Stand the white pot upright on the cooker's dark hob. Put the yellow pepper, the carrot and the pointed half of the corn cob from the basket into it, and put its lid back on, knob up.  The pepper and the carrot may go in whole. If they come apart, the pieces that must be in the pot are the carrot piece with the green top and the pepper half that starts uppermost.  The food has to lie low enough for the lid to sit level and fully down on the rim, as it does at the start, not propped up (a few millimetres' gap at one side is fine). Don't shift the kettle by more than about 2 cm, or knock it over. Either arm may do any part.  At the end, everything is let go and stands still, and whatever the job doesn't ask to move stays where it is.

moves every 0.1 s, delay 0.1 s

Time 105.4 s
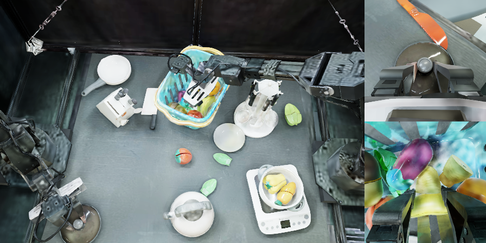C564 R519723379485598510560501580035 L434725278543572445578501562025

R498446498500500501500
R494430499501500503500
R493419493498510503500
R494415488494520503500
R499420471492527502500
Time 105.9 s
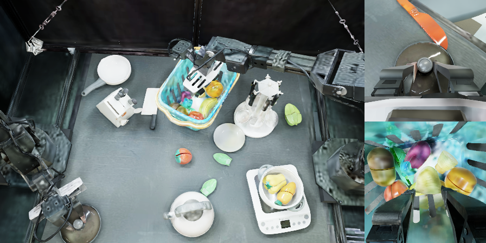C564 R520703377489599508568502574035 L434725278543572445578501562025

R504427457491529501500
R512446439491529500500
R518463430492528500500
R525477425492527499500
R528485425492526498500
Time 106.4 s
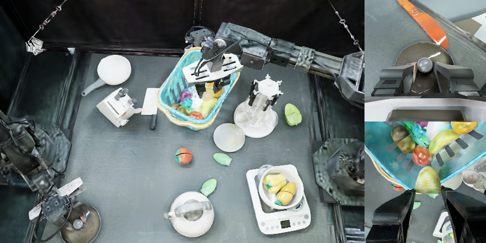C564 R524681357491600499595509531035 L434725278543572445578501562025

R530489425492525497500
R530491425493525496500
R534495426493527495500
R537497427492527494500
R541503436485525501500
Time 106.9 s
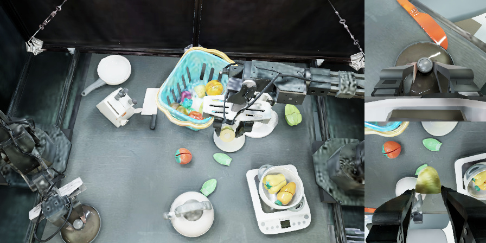C564 R536678324494599491599505484035 L434725278543572445578501562025

R543507444479523509500
R545512457472523515500
R548517465468522518500
R547521474465521517500
R545523479465519516500
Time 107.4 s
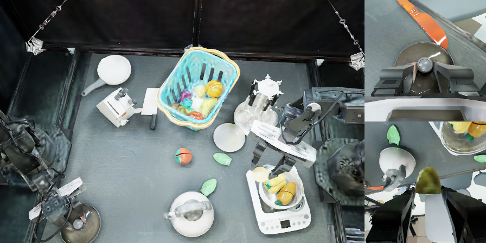C564 R555681302468587461586508449035 L434725278543572445578501562025

R534527485471515511500
R524530488478511507500
R514529492487506502500
R507525495493503499500
R503516498497501498500
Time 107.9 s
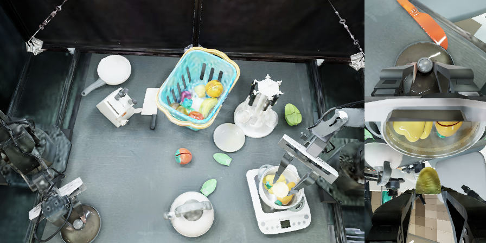C564 R567692296447564444575503433035 L434725278543572445578501562025

R501510499498501498500
R501506499
R501505499
R501504499
R502505498
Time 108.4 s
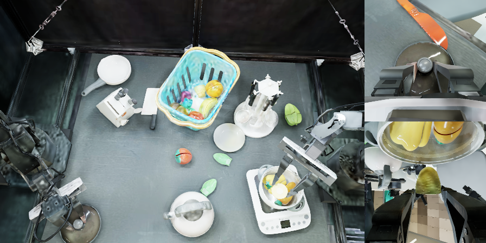C564 R568694296446563444573502432035 L434725278543572445578501562025

R502505498
R502505498
R502504498
R502504498
R501504498
R502505499
R502504498
R502504499
R502504498
R501504498
R501505499
R502504498
R502504498
R502504498
R502504498499499498500
R502505498
R502504498
R501504499
R501503499
R499513500
R498524501
R499531501
R500531501498500498500
R500526500498501498500
R501522500498501497500
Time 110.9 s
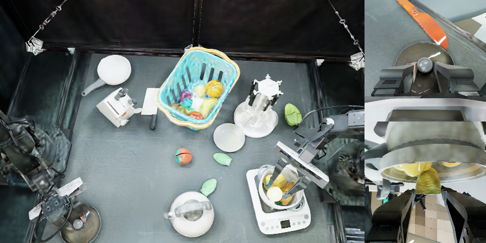C564 R567704296447563443575503434035 L434725278543572445578501562025

R501514499
R503508499
R502504499499500499514
R502503499500500499509
R503503499500500499505
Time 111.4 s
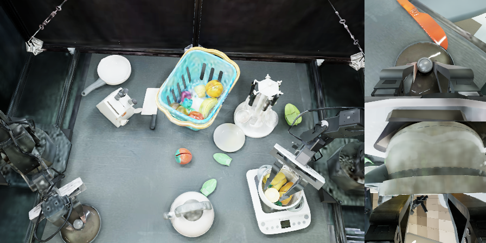C564 R566708296447563443574501433041 L434725278543572445578501562025

R503502498
R503502498
R503502498
R504485498 L501489501
R506469497 L502477500
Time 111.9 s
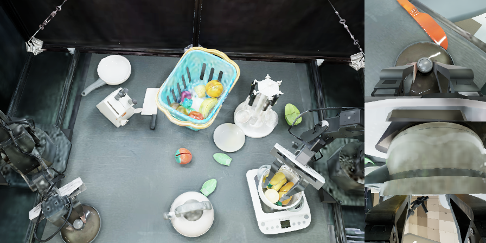C564 R567707296447564444573501432044 L434725279542573446578501562025

R510469498512491493500 L508467500499497500500
R513476499526482486500 L515460497498496499500
R518484498534474482500 L530457500499491499500
R520485499535471480500 L542454502499487499500
R522485500533471478500 L552450504499484499500
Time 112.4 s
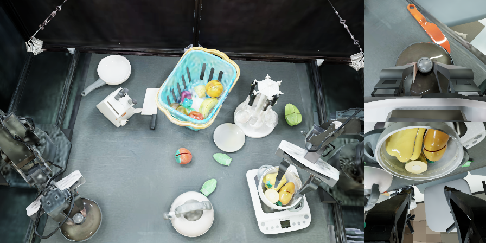C564 R573697295472585456584500446044 L439713281544575451573501568025

R523484499530470475500 L556448505499485499500
R524482497531471483500 L558448506499485498500
R525480496531472493500 L558448506499486498500
R525477492533471505500 L559451506499487498500
R526475491534470511500 L562453506499488497500
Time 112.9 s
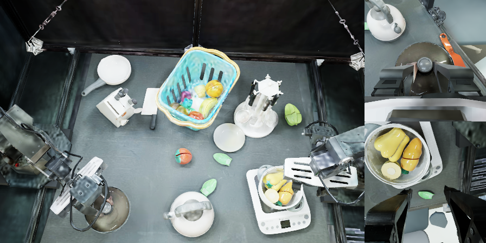C564 R584690294507600497598492483044 L462695284553577464556500583025

R526473488534470512500 L565459508498488497500
R525472488533472511500 L567462508498488496500
R520475490529478508500 L569468510498489495500
R516479491525483506500 L570472509498490495500
R510485494518489504500 L570477510498491494500
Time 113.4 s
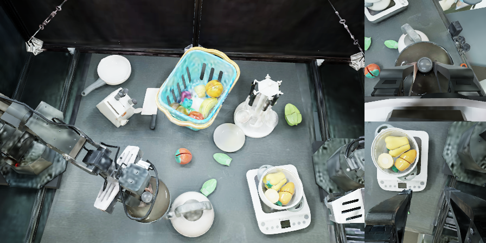C564 R596680289488590542597502523044 L489685288558577475540500592025

R507489495513492503500 L569479510498492494500
R502493497507496502500 L560481508498494494500
R500496498504498502500 L551480507498495494500
R499497498 L538480503498497493500
R499498498 L527480500498498494500
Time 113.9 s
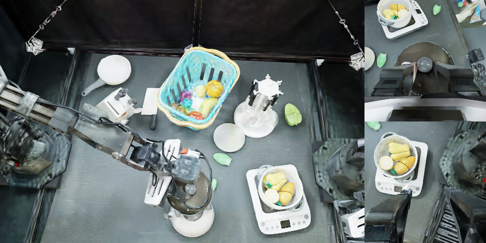C564 R599677288482583553595500531044 L513684293562576481530500595025

R498498498 L517480498498499494500
R498498498 L511478497498500494500
R498497498 L508479497498500494500
R499498498 L507480497499500495500
R499498498 L507480497499500495500
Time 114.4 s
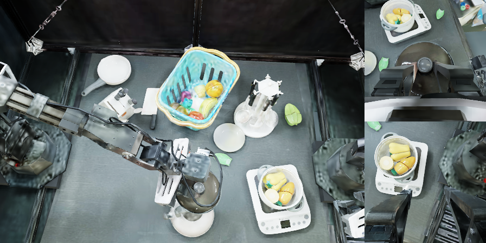C564 R599676287482583553595500532044 L517684293562576482528500596025

R498498498 L506480496499500495500
R499498498 L506480496498500494500
R499498498 L505480496498501495500
R498498498 L505481496498501495500
R499498498 L505480496498500495500
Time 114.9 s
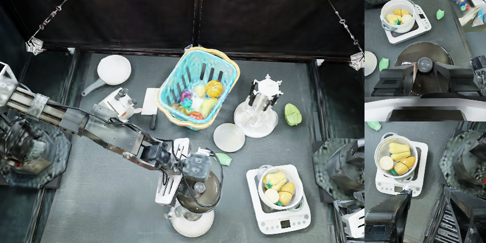C564 R599676287482583553595500532044 L517684293562576481528500596025

R499498498 L505480496499500495500
R499498498 L506480496499500494500
R499498498 L505480496498500495500
R499498498 L505481495498501495500
R499499498 L505480495498501495500
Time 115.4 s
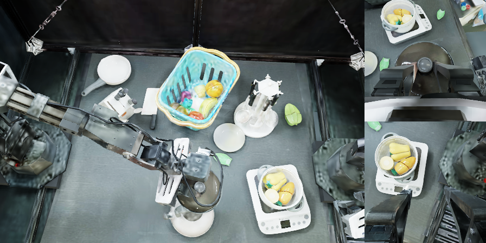C564 R599676287482583553595500532044 L517684293563576482528500596025

R499499498 L505480496499500495500
L505480496499500495500
L506480496498500494500
L506479495498501494500
L505480495498501495500
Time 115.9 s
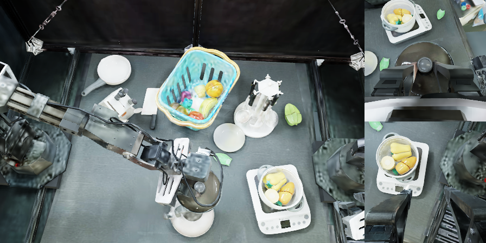C564 R598676287481582554595501532044 L517684293563576482528500596025

L505480495498500495500
L505480496499500495500
L505480496499501495500
L505480495499501495500
L505480495498501495500
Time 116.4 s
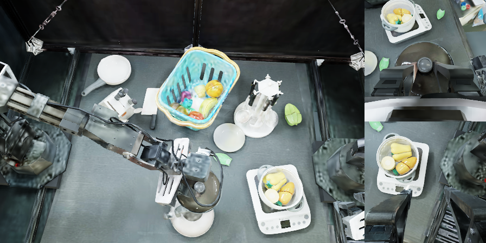C564 R598676287481582554595501532044 L517684293562576482528500596025

L506480495498500494500
L506479496499500494500
L506480496499501494500
L505481496498501495500
L505481496498500495500
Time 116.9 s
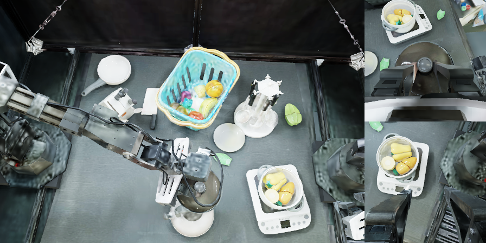C564 R598676287481582554595501532044 L518684293563576482528500596025

L505480497498500495500
L505480496499501495500
L520483499499499495500
L535484500499498495500
L555486503499497495500
L567487506499496495500
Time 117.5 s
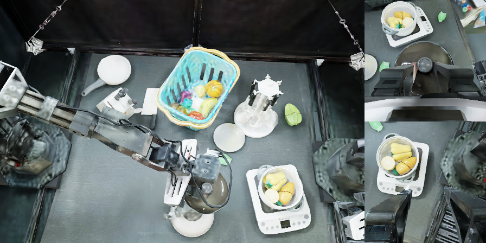C564 R598676287481582554595501532044 L524685293563576483527500596025

L574487507499495494500
L576486507499496494500
L576484506499496494500
L576483505499497494500
L569482507499497493500
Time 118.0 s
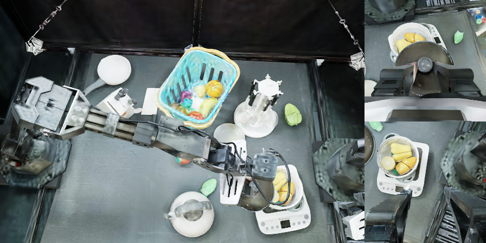C564 R598676287481582554595501532044 L555691296563577487521499598025

L560483507498497493500
L540483506498498492500
L522485506499498493500
L512477502499499492500
L508469499499500492500
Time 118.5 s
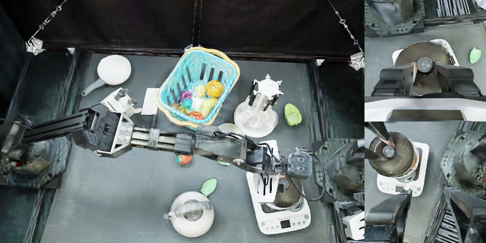C564 R598676287481582554595501532044 L573699299564576490517499599025

L506466496499500492500
L505467497499500493500
L505468496499500494500
L504467496499500494500
L504466496499500493500
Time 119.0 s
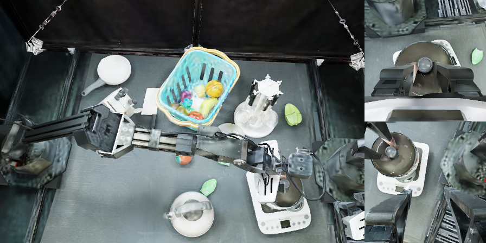C564 R598676287481582554595501532044 L574699300564576490517499599025

L505465496498500493500
L504465496498500493500
L504465496499500493500
L504465496499500493500
L504466496499500493500
L504466496498500493500
L504466496498500493500
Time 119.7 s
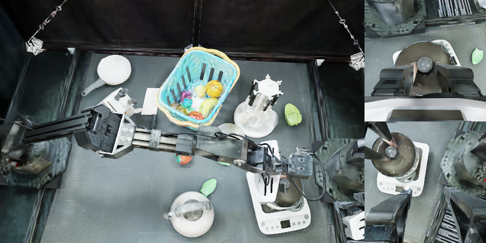C564 R598676287481582554595501532044 L574699300564576490517499599025

L503466496498500494500
L503466497499500494500
L504466497499500493500
L504465496499500493500
L504465496499500493500
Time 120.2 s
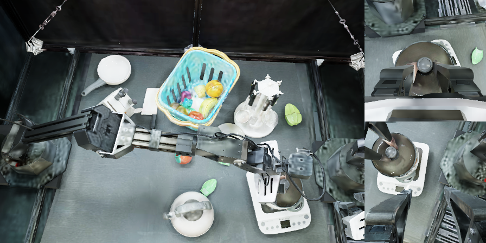C564 R598676287481582554595501532044 L574699300564576490517499599025

L504466496499500493500
L504465496499500493500
L504466496498500493500
L503466496498500494500
L503466496499501494500
L503466495499501494500
L504465496498500493500
L505465496498500493500
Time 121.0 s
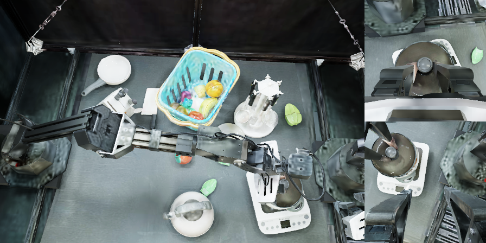C564 R598676287481582554595501532044 L574699300564576490517499599025

L505464497499500493500
L506466500499500493500
L507465502499499493500
L507467503499499493500
L507468504499499493500
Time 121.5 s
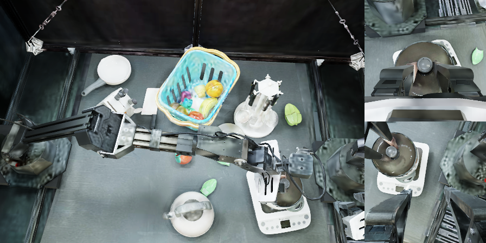C564 R598676287481582554595501532044 L574699300564576490517499599025

L507468500499500493500
L506469498499500493500
L505471497499500493500
L505471496499500493500
L504472497499500493500
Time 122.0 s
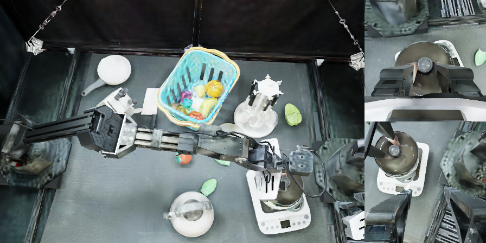C564 R598676287481582554595501532044 L575700301564576490516499599025

L503472496499501493500
L503471497499500494500
L503468496499500494500
L503468496499500494500
L503466496499500494500
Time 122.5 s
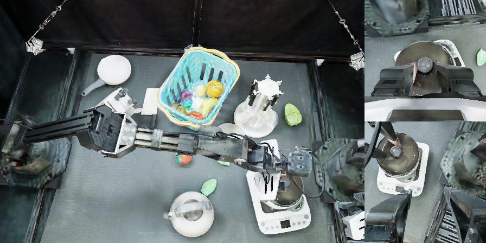C564 R598676287481582554595501532044 L575702302565575490516499599025

L503468496499500494500
L503468496499500494500
L503467496499500494500
L503468496499500494500
L503468496499501494500
L503468496499501494500
L503468496499500494500
L503468496499500494500
L503468496499500494500
L503468497499500494500
L503468496499500494500
L503467496499500494500
L503468496499500494500
L503468496499500494500
L503466496499500494500
L503468496499500494500
L503467496499500494500
L503468496499500494500
L502467496499500494500
L503466496498500494500
L503467496499501494500
L503467496499500494500
L503467496499500494500
L502462496499500494500
L502458495498500495500
L503455495498500494500
